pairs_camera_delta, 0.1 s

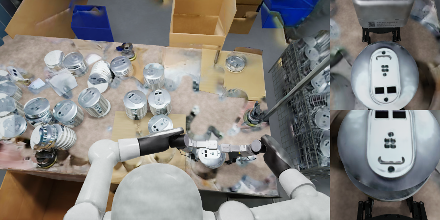R 351 265 1196, -45 34 83, 5 -91 41, 60. L 180 243 1163, 47 39 79, -6 91 -41, 53. Camera 1214, -1 -41 -91

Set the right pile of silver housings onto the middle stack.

R: position x=+0 y=+2 z=+0 rotation rx=-0.3 ry=-0.6 rz=-0.1 grip=-1 | L: position x=+7 y=+0 z=-3 rotation rx=+0.0 ry=+0.7 rz=+0.1 grip=-1
